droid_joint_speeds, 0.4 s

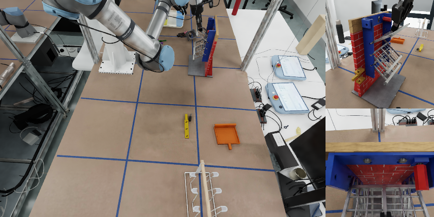R joints 41 -25 88 -107 98 64, 600 1 314, 34 -2 -94, -6 -100 0, 6. L joints -49 -96 -100 -177 -113 -24, 498 282 276, 41 -76 -50, -88 -47 0, 21. Camera 403 -1124 972, -2 58 -82, 100 6 1

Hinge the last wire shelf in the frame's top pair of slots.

[0.00, 0.00, -0.02, 0.02, 0.00, 0.00, 1.00, 0.00, 0.00, 0.00, 0.00, 0.00, 0.00, 0.77]
